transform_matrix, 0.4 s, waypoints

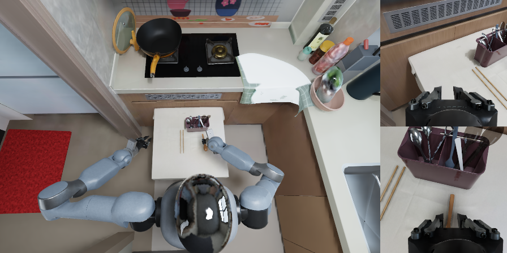R 452 -106 88, 38 12 -92, 29 -96 -1, 26. L 437 300 215, 62 -35 -71, -49 -87 0, 23. Camera 64 31 1416, 35 -2 -94, -3 -100 1
right matrix: 0.878 0.292 0.381 0.452 0.264 -0.957 0.123 -0.106 0.400 -0.007 -0.917 0.088; gripper: 0.026
left matrix: 0.614 -0.494 0.616 0.437 -0.348 -0.870 -0.350 0.300 0.708 0.000 -0.706 0.215; gripper: 0.023

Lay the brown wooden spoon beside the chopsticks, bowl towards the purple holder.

right matrix: 0.955 0.219 0.201 0.447 0.214 -0.976 0.050 -0.108 0.207 -0.005 -0.978 0.076; gripper: 0.027
left matrix: 0.615 -0.493 0.616 0.437 -0.348 -0.870 -0.350 0.300 0.708 0.001 -0.706 0.215; gripper: 0.024
